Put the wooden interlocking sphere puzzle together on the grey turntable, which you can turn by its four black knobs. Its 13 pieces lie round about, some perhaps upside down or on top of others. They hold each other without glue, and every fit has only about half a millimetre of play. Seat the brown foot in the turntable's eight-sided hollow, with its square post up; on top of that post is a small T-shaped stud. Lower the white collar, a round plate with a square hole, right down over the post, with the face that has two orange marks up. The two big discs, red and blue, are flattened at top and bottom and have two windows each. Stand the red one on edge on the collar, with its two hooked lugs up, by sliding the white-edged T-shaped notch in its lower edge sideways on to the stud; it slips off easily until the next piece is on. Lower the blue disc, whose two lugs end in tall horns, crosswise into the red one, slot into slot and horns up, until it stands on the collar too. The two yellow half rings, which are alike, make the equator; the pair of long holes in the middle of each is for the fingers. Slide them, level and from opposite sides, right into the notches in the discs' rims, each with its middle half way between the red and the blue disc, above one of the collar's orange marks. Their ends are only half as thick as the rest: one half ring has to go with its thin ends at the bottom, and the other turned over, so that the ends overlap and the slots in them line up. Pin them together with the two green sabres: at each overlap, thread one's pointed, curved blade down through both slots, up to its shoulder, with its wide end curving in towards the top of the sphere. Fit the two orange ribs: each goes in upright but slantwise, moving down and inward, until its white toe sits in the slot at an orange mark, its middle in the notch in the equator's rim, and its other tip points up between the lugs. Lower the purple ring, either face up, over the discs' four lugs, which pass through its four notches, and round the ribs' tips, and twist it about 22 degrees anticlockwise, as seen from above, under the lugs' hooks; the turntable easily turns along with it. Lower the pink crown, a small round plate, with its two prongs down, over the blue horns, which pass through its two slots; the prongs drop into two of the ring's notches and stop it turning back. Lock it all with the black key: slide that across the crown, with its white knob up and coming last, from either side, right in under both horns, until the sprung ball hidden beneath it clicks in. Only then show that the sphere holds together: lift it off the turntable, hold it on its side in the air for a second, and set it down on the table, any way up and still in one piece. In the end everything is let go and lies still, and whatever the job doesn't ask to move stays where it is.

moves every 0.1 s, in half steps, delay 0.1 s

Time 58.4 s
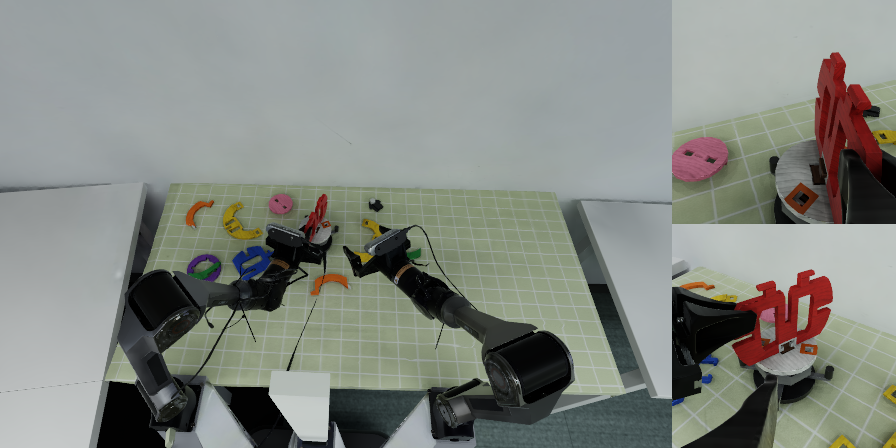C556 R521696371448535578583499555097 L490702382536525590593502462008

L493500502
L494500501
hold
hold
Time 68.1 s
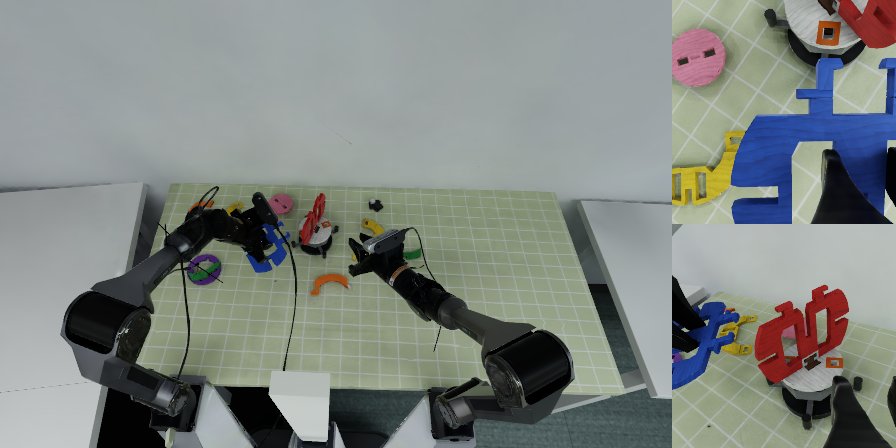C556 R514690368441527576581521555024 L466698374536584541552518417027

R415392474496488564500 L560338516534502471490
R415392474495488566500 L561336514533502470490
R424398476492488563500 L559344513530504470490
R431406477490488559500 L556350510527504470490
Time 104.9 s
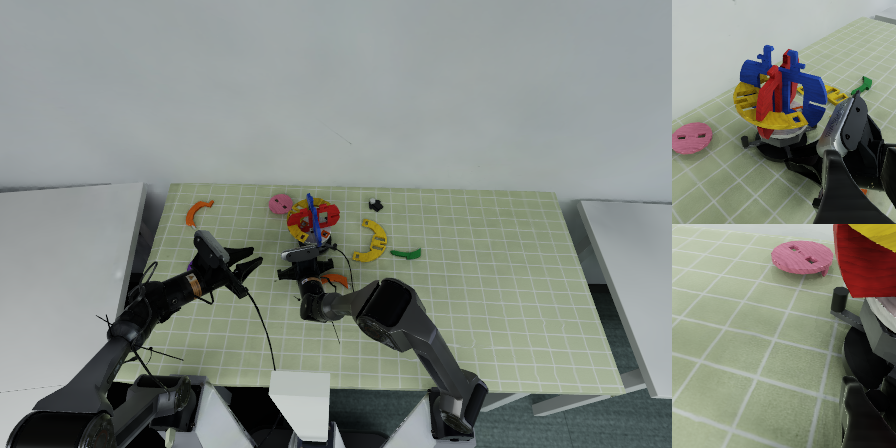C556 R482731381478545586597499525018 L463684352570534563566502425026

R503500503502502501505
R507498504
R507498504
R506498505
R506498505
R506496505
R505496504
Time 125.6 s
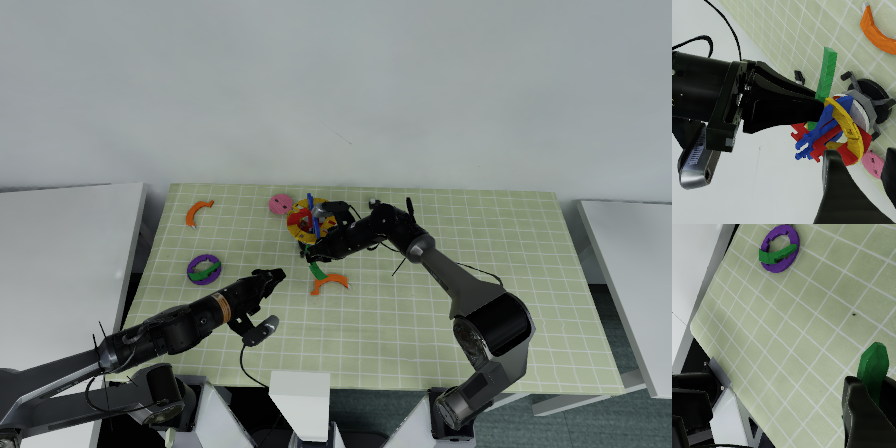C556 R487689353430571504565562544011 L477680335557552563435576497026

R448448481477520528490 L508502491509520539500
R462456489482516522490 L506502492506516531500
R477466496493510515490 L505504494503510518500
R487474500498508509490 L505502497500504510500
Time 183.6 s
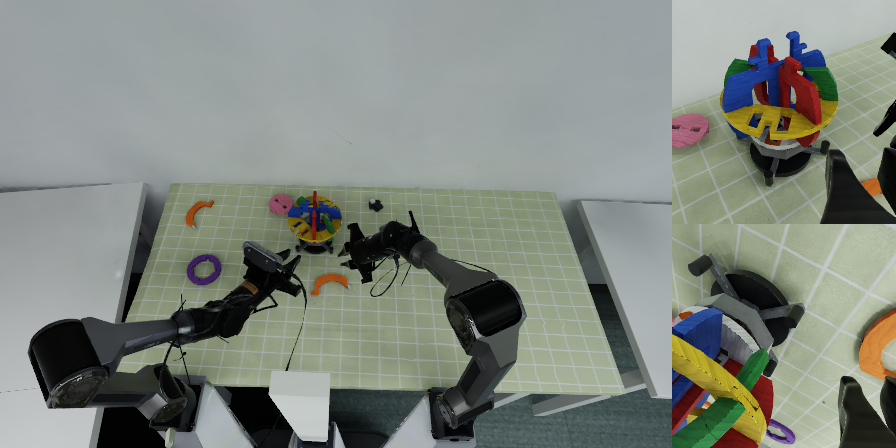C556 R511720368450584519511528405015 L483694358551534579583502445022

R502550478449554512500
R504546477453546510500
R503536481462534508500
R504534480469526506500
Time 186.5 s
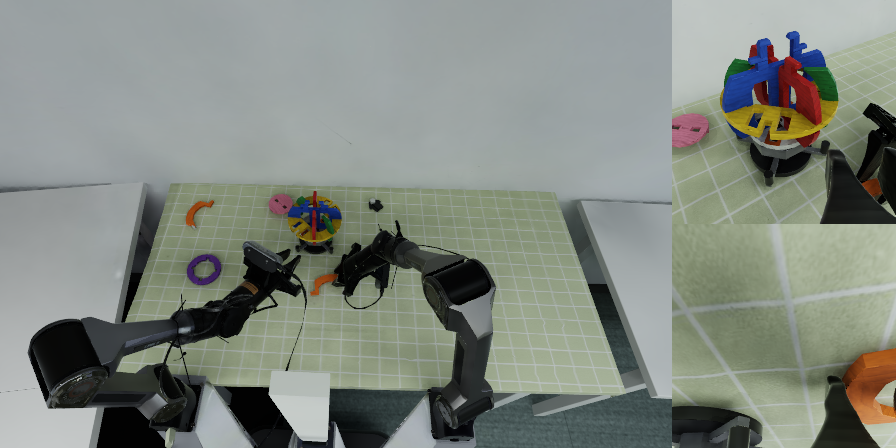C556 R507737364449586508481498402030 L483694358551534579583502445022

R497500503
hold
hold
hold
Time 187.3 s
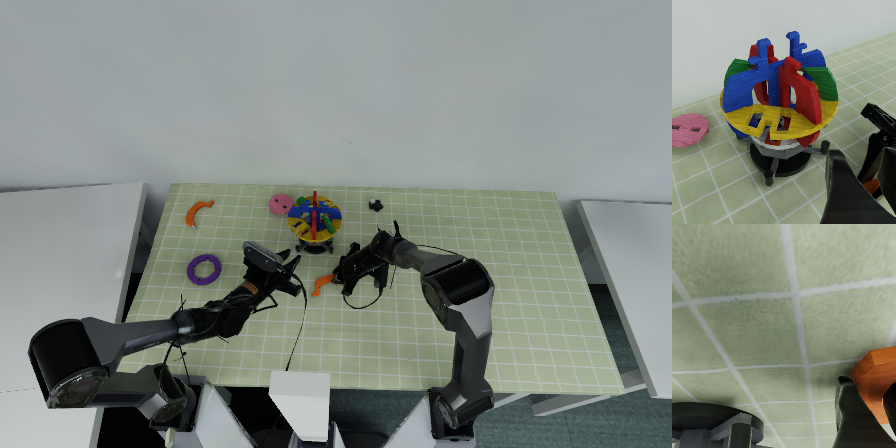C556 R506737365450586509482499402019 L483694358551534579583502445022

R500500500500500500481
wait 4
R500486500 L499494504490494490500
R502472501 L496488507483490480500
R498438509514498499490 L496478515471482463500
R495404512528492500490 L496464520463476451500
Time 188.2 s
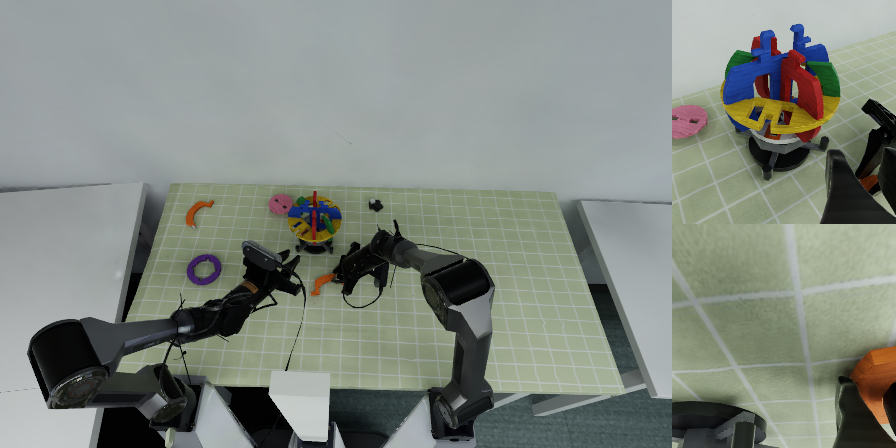C556 R507734365450586510481501402019 L482694359550537578585493449022

R488372518552484499490 L495452527458472441500
R485356524568480496490 L494448529453470435500
R484358528579478493490 L496444530451470434500
R486366530584476489490 L496442530450470432500
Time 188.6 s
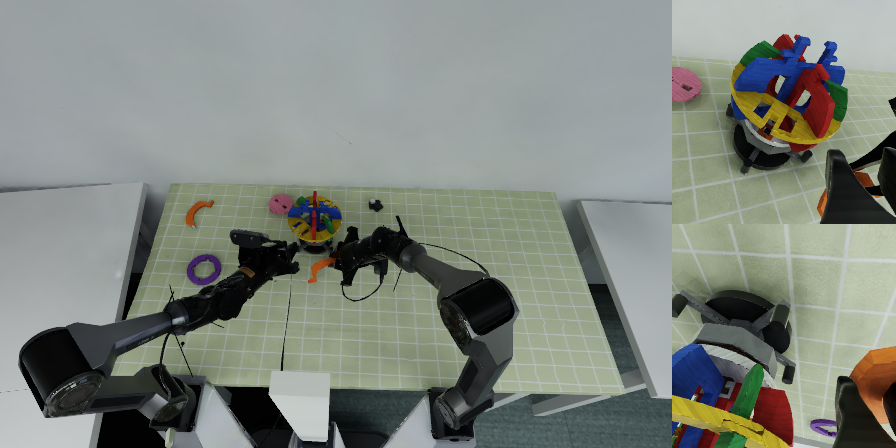C556 R503712369449580532491532406019 L480688364549541577584454471022

R487376531584476486490 L494440532450470432500
R487380531585476485490 L493440530452470432500
R486382533585478485490 L494438532452472432500
R484384531588478485490 L494436532451472431500
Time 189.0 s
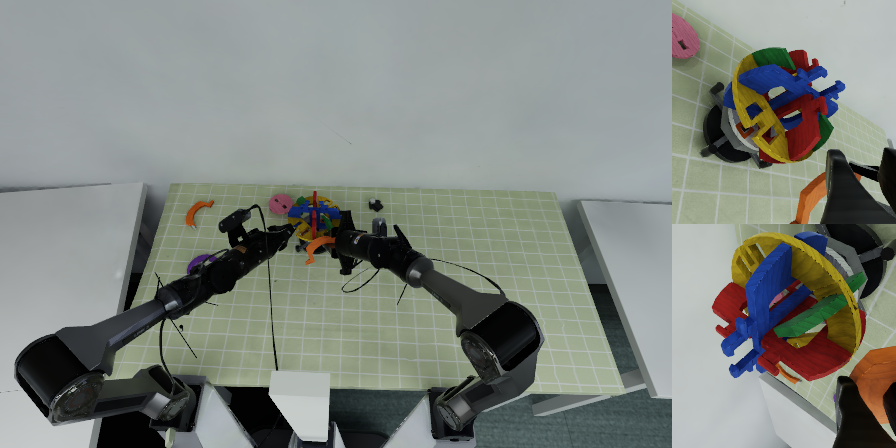C556 R500694374447562558506571430019 L478680371550544575564424502022

R483386530588478485490 L497434532450474432500
R482386532589478483490 L497438532448474434500
R480388530589478483490 L496442533449476437500
R479390529591478484490 L493444533449478437500
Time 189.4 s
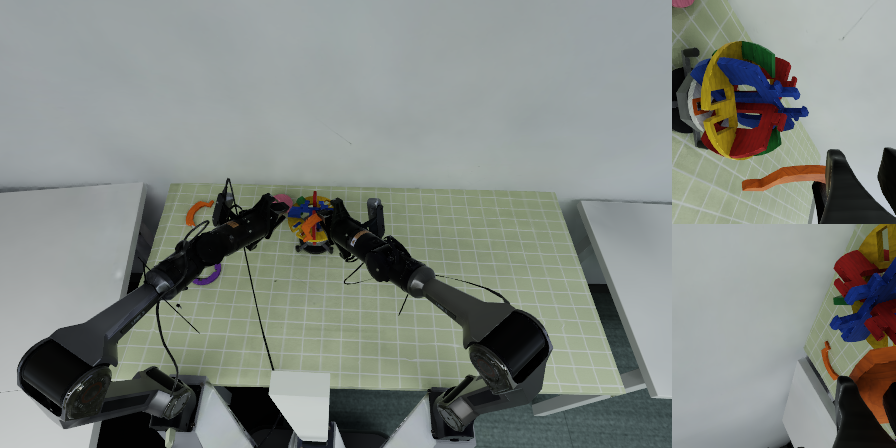C556 R496678380443536574520593470019 L475670377554545571529411534022

R475394526591478484490 L496444533446480437500
R474404528591478484490 L499442530444480436500
R476416529585478485490 L500446528446484437500
R476420529581478487490 L501450524448486441500
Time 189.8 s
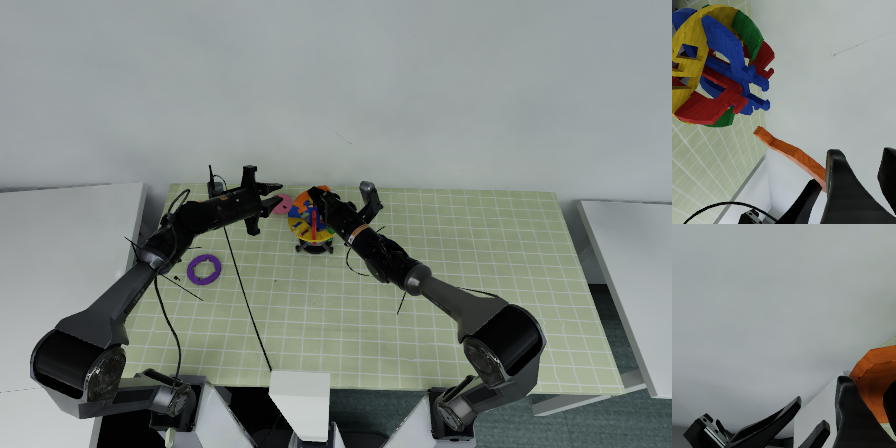C556 R491663384435504576528594519019 L473663384560545565493421561022

R477426525570480491490 L502458520456490450500
R479436522562484494490 L504462514460492457500
R484452516547488497490 L504470508470496467500
R490462512537490497490 L505474504476498475500
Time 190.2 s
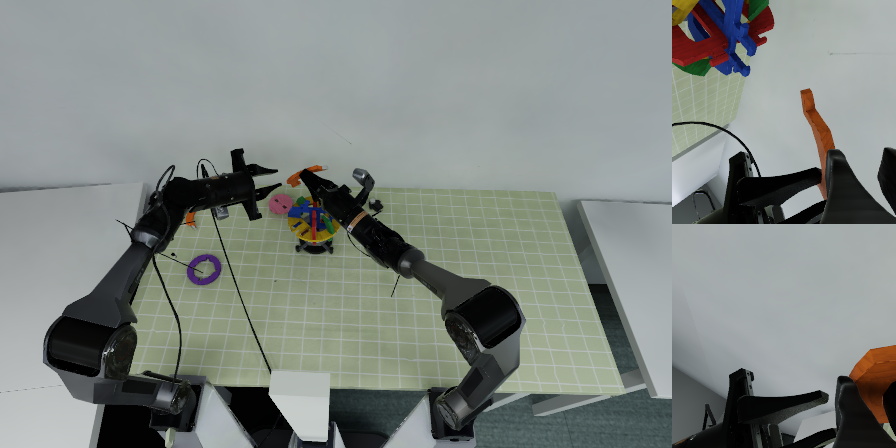C556 R487655389427483566527582551019 L472659387567545560471442576022

R496474505524494499490 L506480499487500484500
R502480501516496500490 L507484498495502491500
R503484500510498500490 L507486498498502493500
R503486500508500499490 L507486498
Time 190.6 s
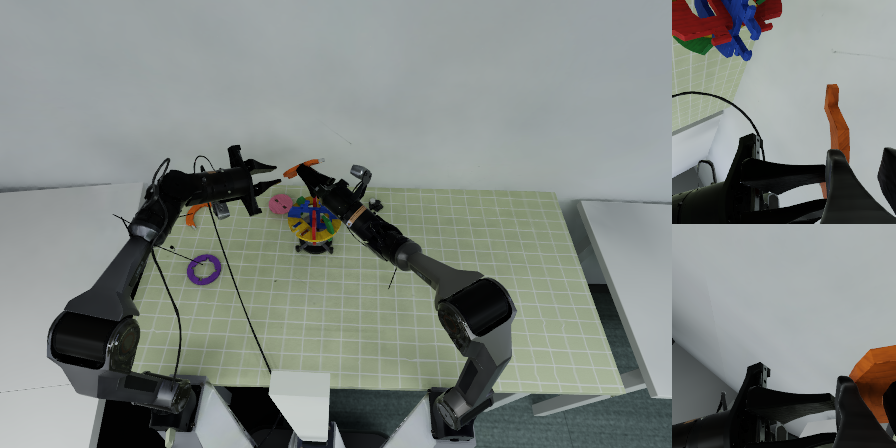C556 R486653389425478563526578558019 L472658388568545558468448579022

R503488500506500499490 L505486497
R503488500506500499490 L505486497
R503488500 L504488498
R503492500 L503492500
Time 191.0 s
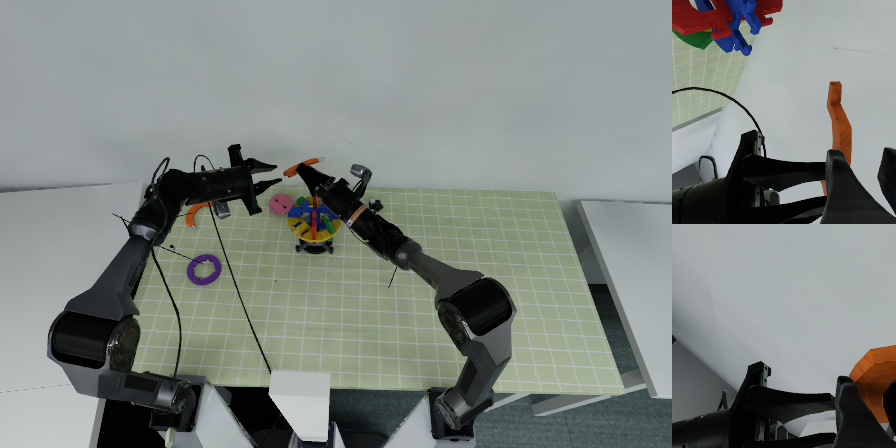C556 R486652390425477562526577559019 L473657388569544557468448579022

R503496500
hold
hold
hold
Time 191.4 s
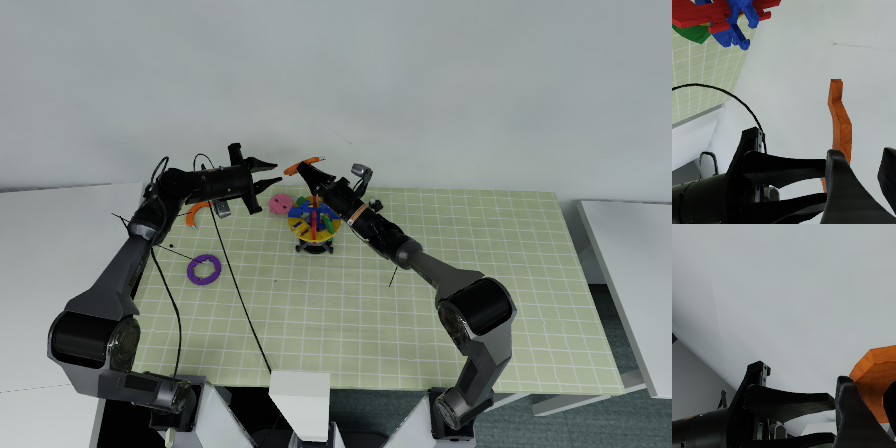C556 R487652390425477562526576560019 L473656388570543557468448579022

L514510511
L527516520
L532520524
L531516526
L526510525
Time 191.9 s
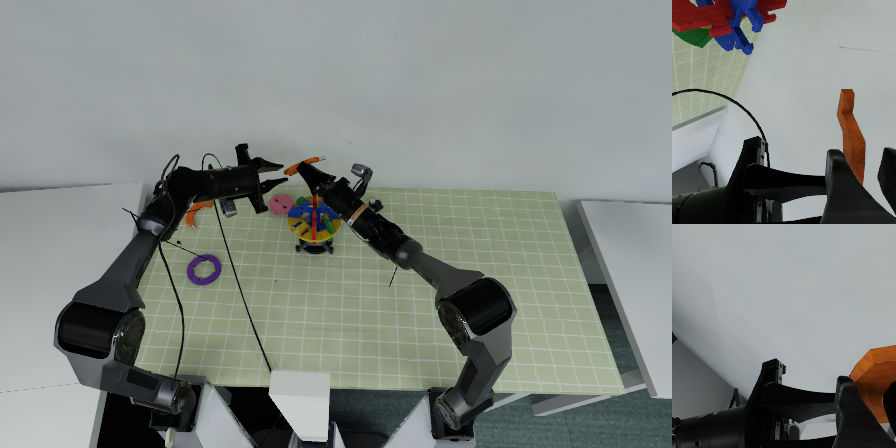C556 R487652390425477562526576560019 L477660391570544556468449580022

L525506523
L516502516
L509500508
L505496504
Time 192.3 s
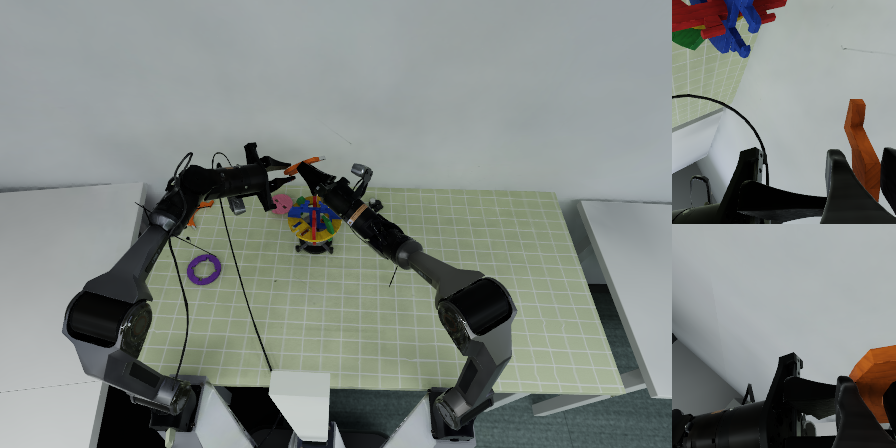C556 R487652390425477562526576560019 L479661393570544556468449580022

L505496504
L505496504
L503496503
L503496503
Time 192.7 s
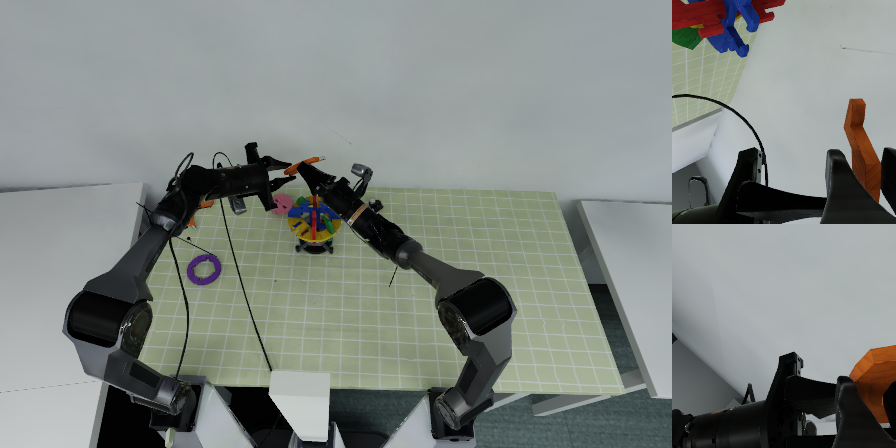C556 R487652390425477562526576560019 L480661393570544557468449580022

hold
hold
hold
hold
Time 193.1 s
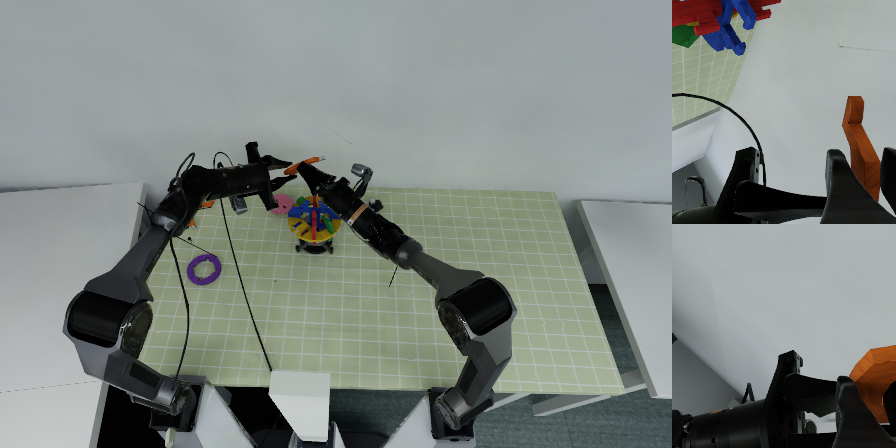C556 R487652390425477562526576560019 L480661393570543557467448579022

L500500500500498500478
L500500500500498500478
L498502499500500500492
L498502499500500500494
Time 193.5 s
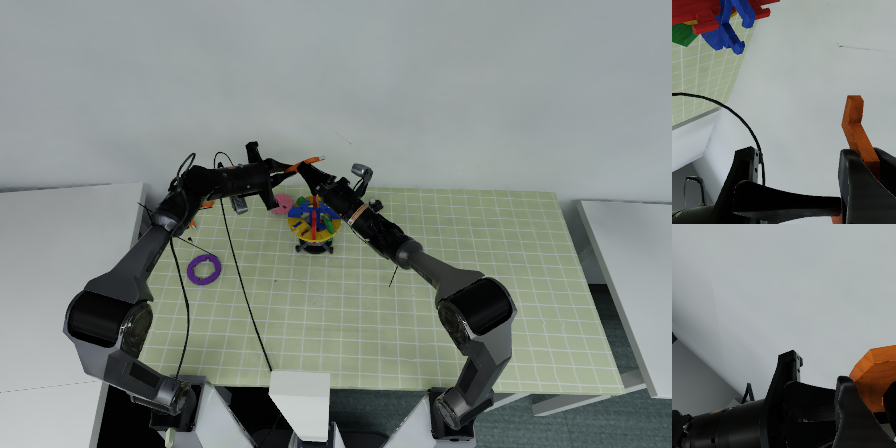C556 R487652390425477562526576560019 L480661393570543557467448579008

L497502500500500500493
L497502500500500500493
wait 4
R498500499500500500514
R498500499500500500511
R500500500500500500508
hold
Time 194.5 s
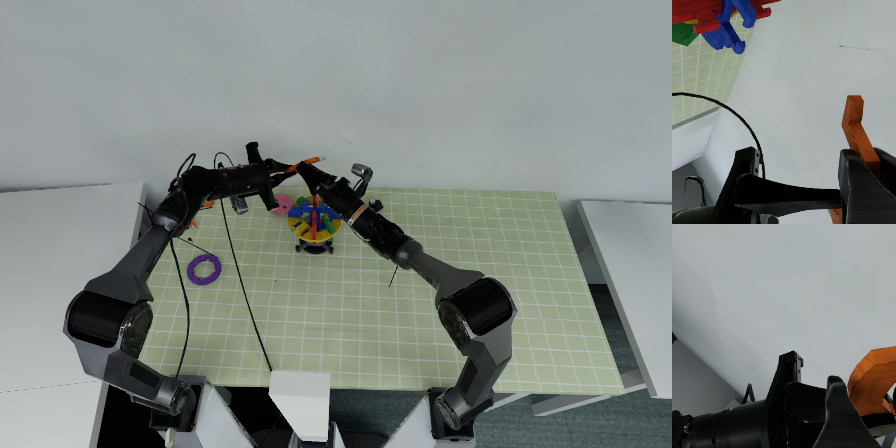C556 R487652390425477562526576560029 L480661393570543557467449579008

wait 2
R506502492
R513506487
R526510478
R538514469
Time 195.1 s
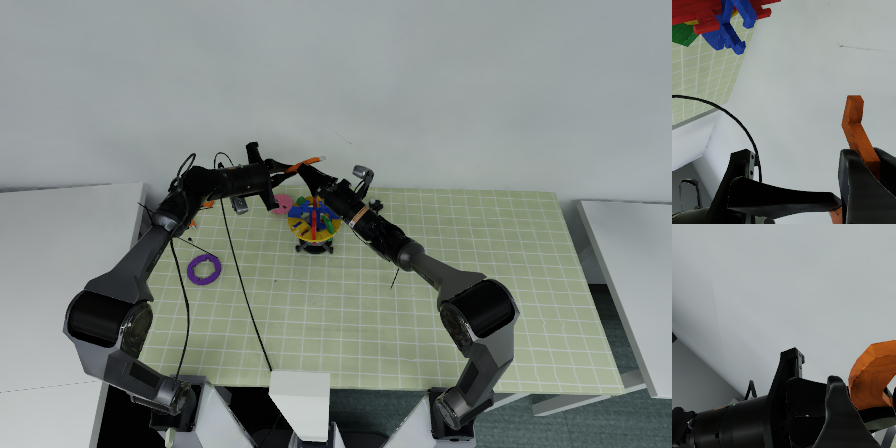C556 R489653387425477562526576559029 L480661393570543557467448579008

R545520467501502496500
R547526466501504493500
R556548463502514476500 L480500483503496505493
R566568461503522461500 L459500468507492511493
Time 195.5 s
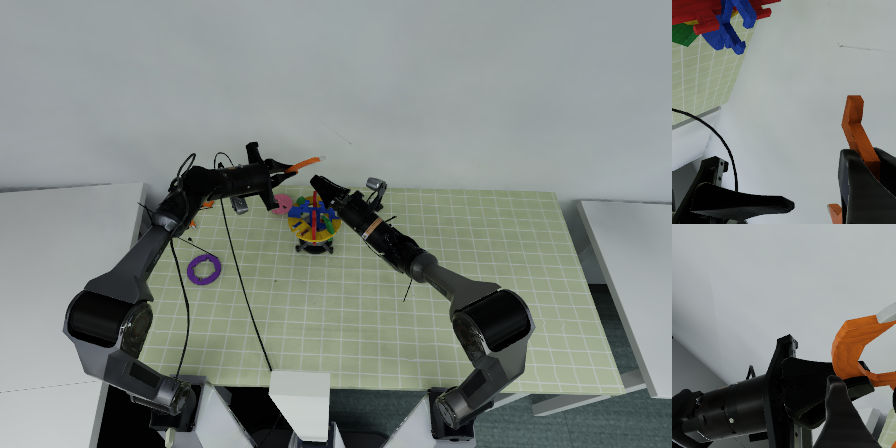C556 R496657381426480564530575558029 L480661393570543557467449579008

R572590466507528441500 L439502457522490526493
R574604473510530428500 L430502455538490542493
R569608482514526421500 L435508459549494556493
R566608487515522416500 L441510464554498563493
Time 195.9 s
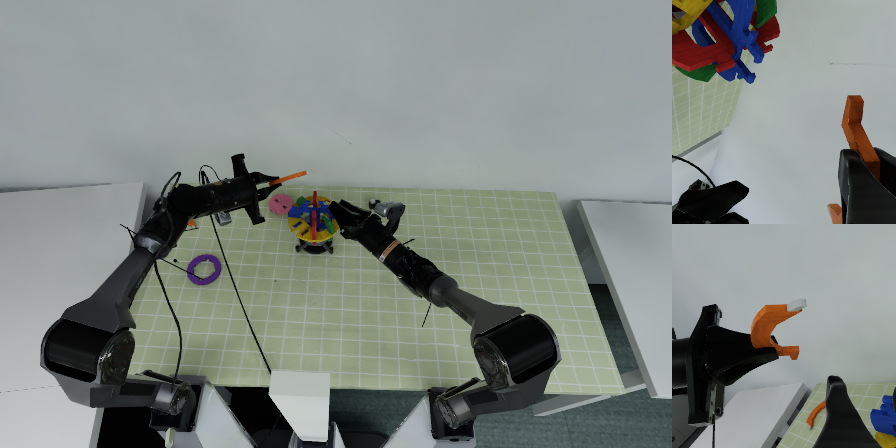C556 R507671375431502573562553557029 L469662384558546567475432569008

R557600490512516419500 L455512470556504567493
R555594493510512422500 L461510475556508567493
R549584494505508434500 L470510480558512568493
R545578493503506443500 L476508482558514568493
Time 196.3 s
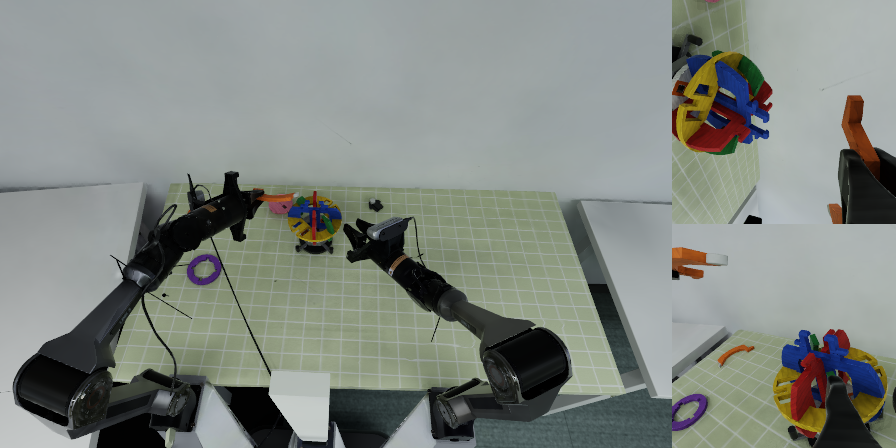C556 R516687372441524577581516556029 L462665379544544578507412546008

R536562494500504459500 L482508485558518568493
R532550496497504469500 L483508486556520567493
R523532498496504483500 L489508488557522566493
R516518500496504492500 L493508489557524566493
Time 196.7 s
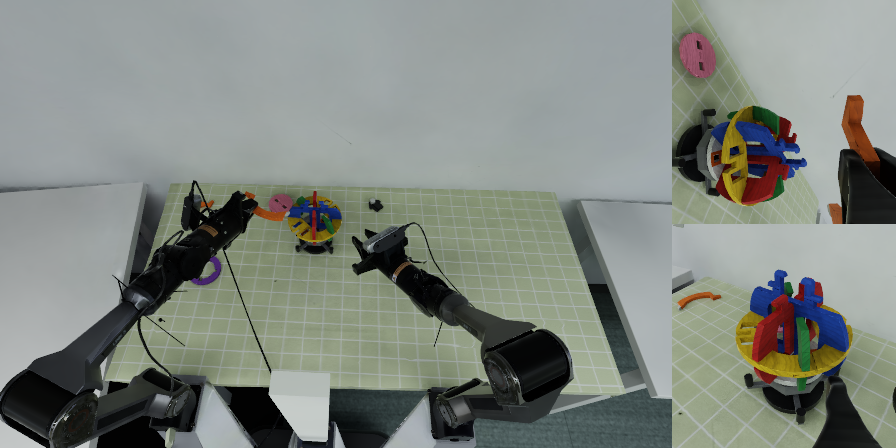C556 R520695371447534578582499557029 L459669376538537585545412518008

R510510500 L498508490556526567493
R509508502 L502508488556528567493
R507508501 L508512491554530566493
R507508501 L511514493554532566493
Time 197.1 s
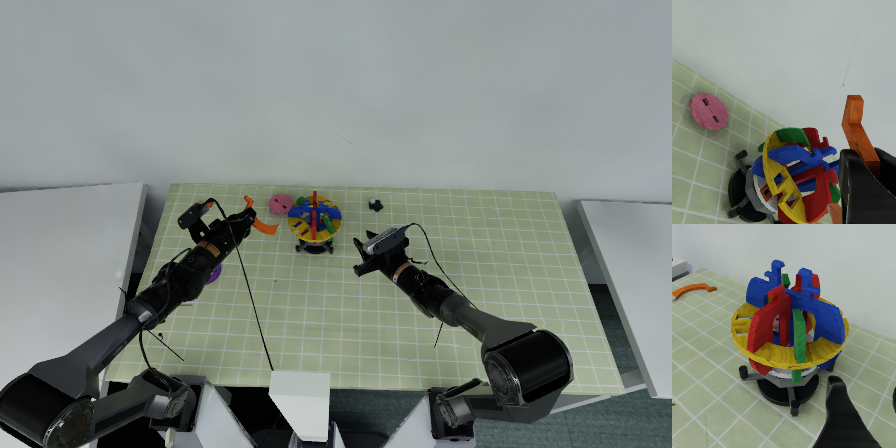C556 R520695371448535578583498556029 L459673373539527588575435487008

R506508502 L517522498551536563493
R504506501 L523532501549538564493
R502504501 L540548505543546561493
L552558509541552560493
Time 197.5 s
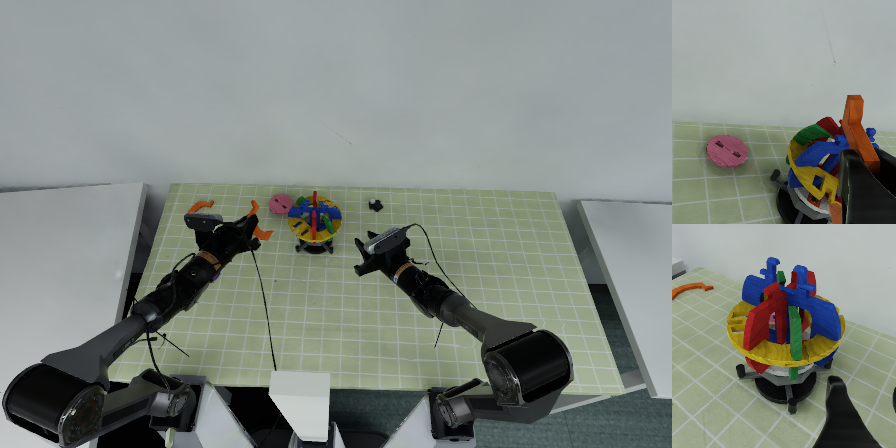C556 R521695371449535578583499555029 L461679373548520585586472458008

L575572523530556548493
L593584533521560538493
L584562536511544522493
L571538533508530509493
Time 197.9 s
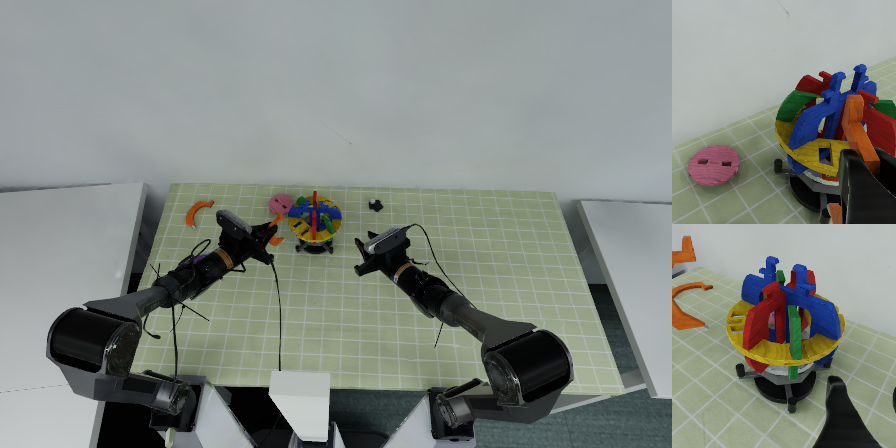C556 R521695371449535578583499555029 L473694378566527570573499432008

L548514524506516502493
L538500516504510498493
L528494510503506497493
L522492508503504497493
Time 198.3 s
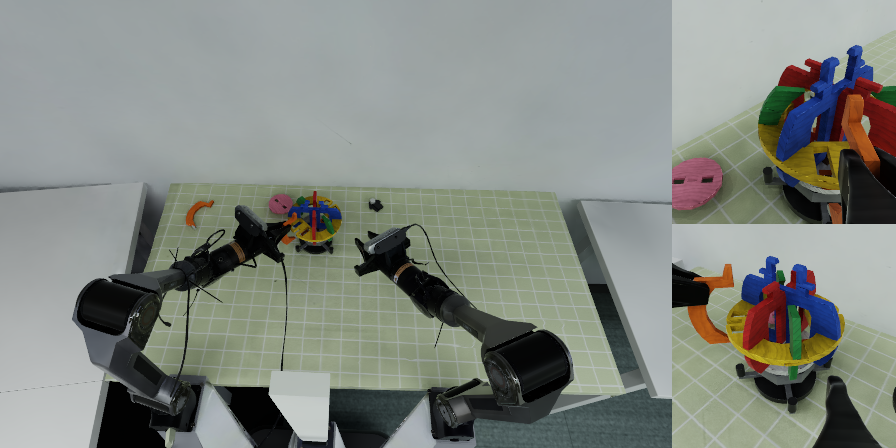C556 R521695371449535578583499555029 L478697381569527567569501428008

L516494506
L512494505
L510494503
L510494503
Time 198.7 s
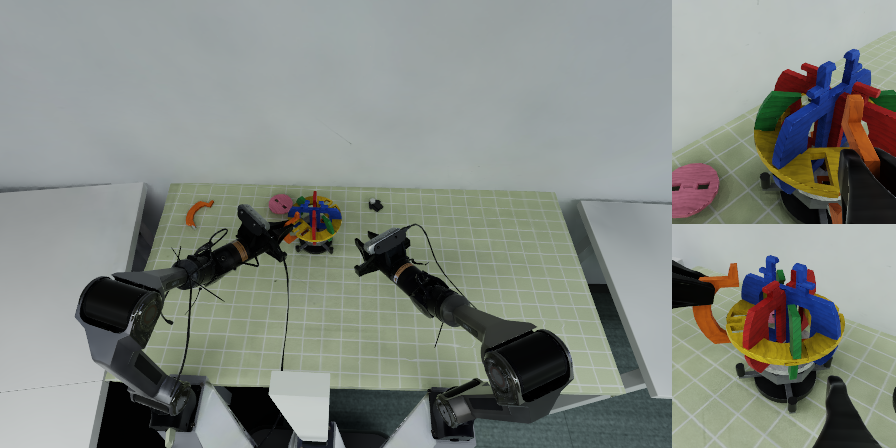C556 R521696371449536578583499555029 L479697381569527567569501428008

L510494503
L509494502
L504496501
L503498500
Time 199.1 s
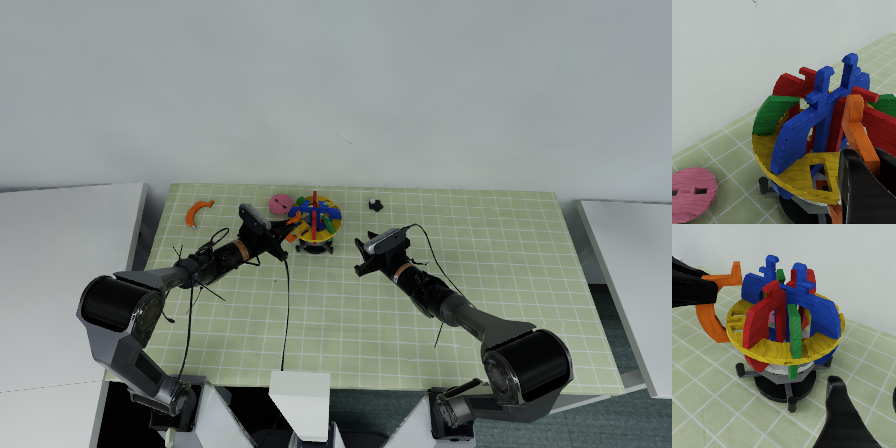C556 R521696371449536578583499555029 L479697382570526567569501427008

hold
hold
hold
hold
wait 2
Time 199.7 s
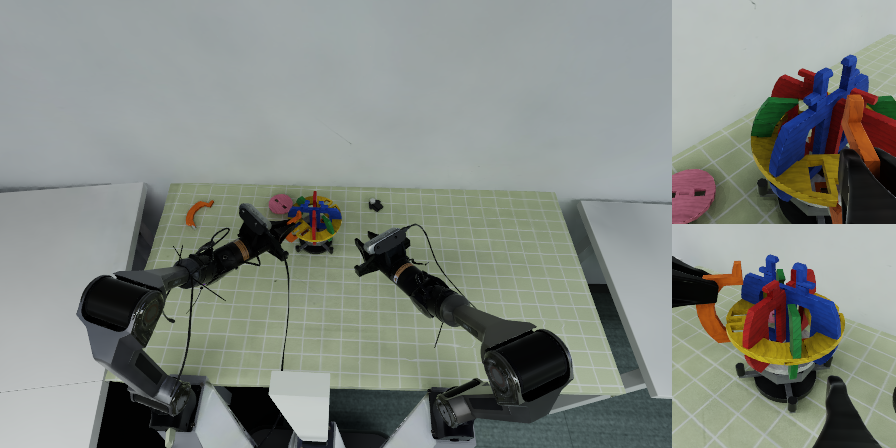C556 R521696371449536578583499555029 L480696382570526566569501427008

L500500503501500498493
L499502504503502497493
hold
hold
L496500502
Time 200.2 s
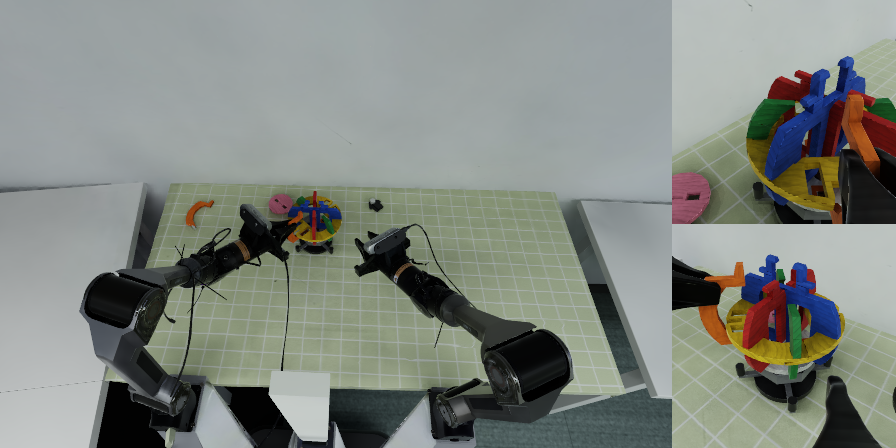C556 R521696371449536578583499555029 L481697382571524566568500426008

L496500502
L496500502
hold
hold
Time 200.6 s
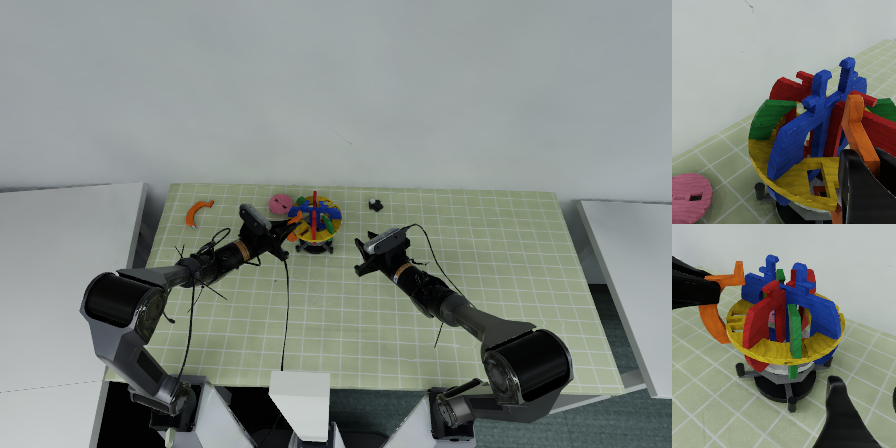C556 R521696371449536578583499555029 L480697382571524566568500427008

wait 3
L504502501
L507502504
L511504506
L511504506
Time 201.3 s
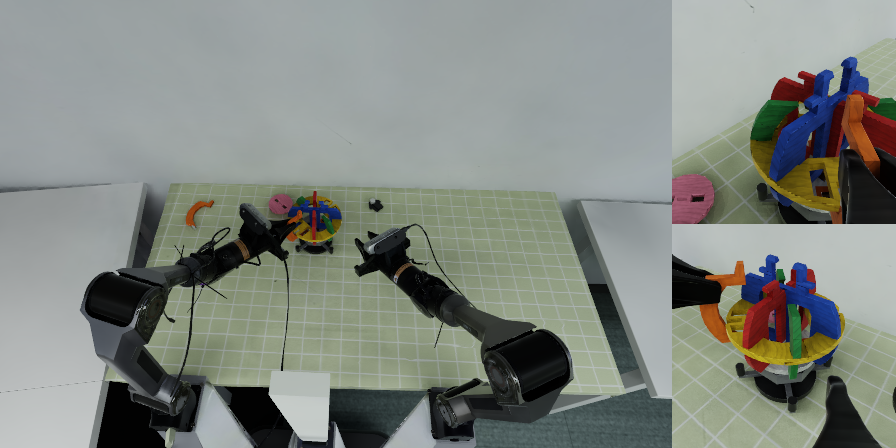C556 R521696371449536578583499555029 L480697383571524566568501427008

L509504502
L507500501
L506500502
L507500501
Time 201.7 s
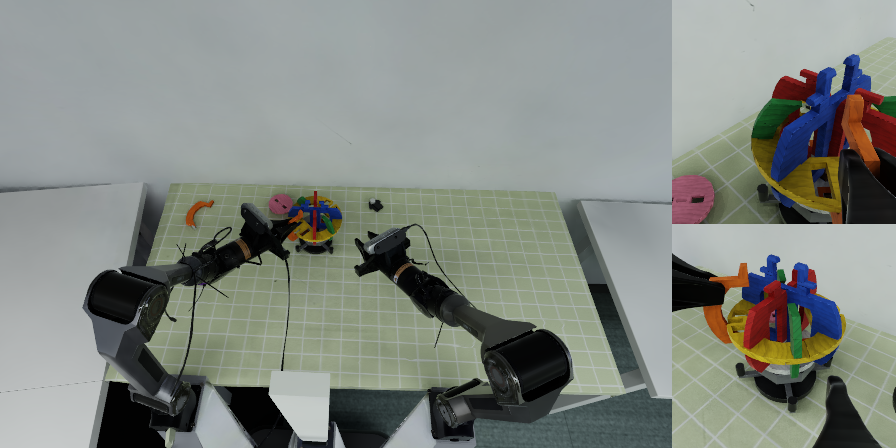C556 R521696371449536578583499555029 L481697383571524566568501427008

L507498501
L504498501
L500502500
L497504500
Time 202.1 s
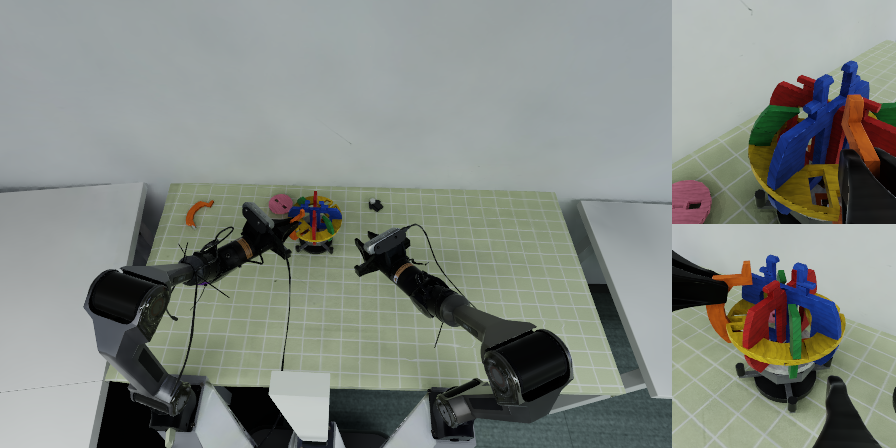C556 R521696371449536578583499555029 L482697383571523566568501426008

L498504499
L498504499
L498506499
L498504499
L498504499
L498504499
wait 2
L503506503497502500493
L508510506
L508510509
L511506509
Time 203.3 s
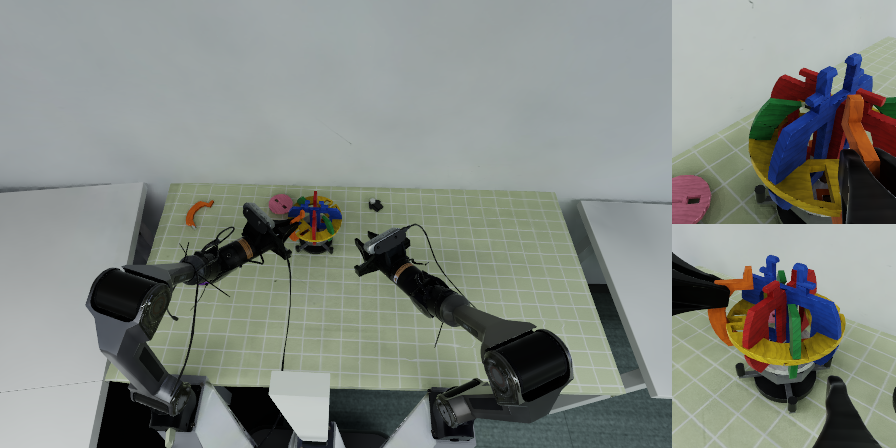C556 R521696371449536578583499555029 L482699384571525566568500427008

L512502510
L512504510
L511508509
L509510508
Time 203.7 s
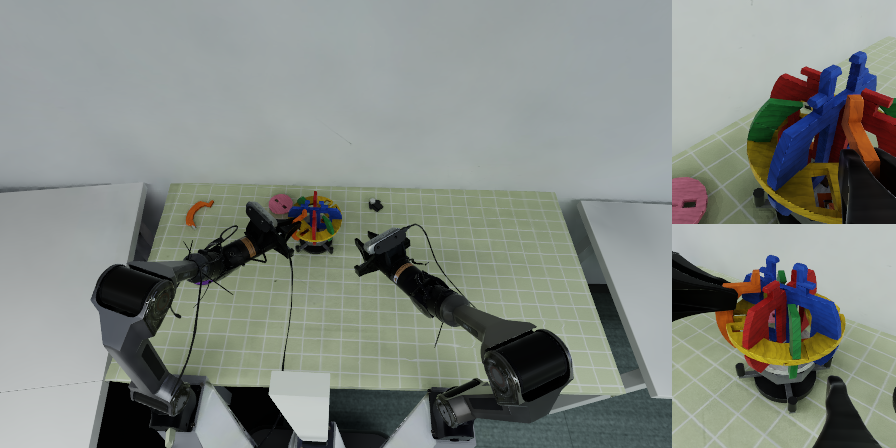C556 R521696371449536578583499555029 L483699385571525566568500426008

L509510508
L509512508
L509510505
L506506502
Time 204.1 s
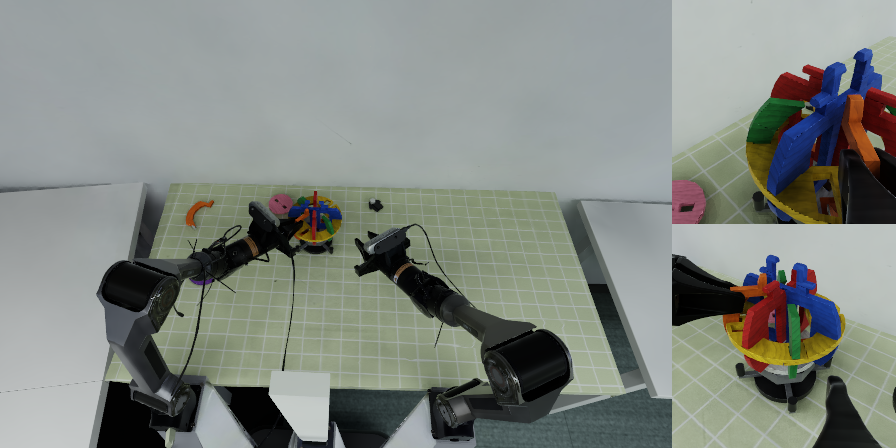C556 R521696371449536578583499555029 L484701386571525566568500427008

L503504500
L503504500
L503504500
L503504500
hold
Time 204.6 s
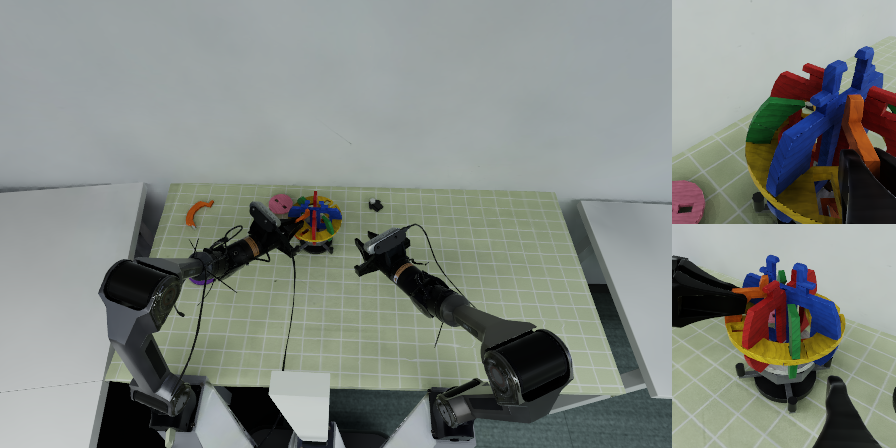C556 R521696371449536578583499555029 L485701386571524566568500426008

hold
hold
L500502500500502500514
L500502500500502500508
hold
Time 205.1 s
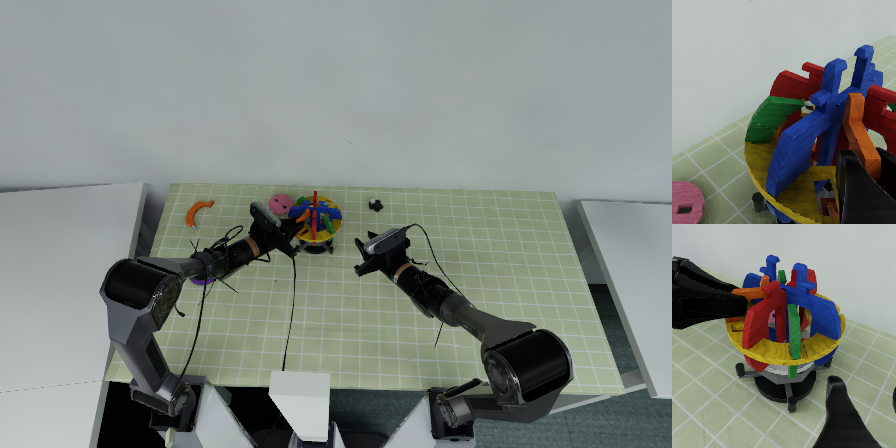C556 R521696371449536578583499555029 L485702386572525565567500426017

L499490502
L499488502
L499488502
L499490502
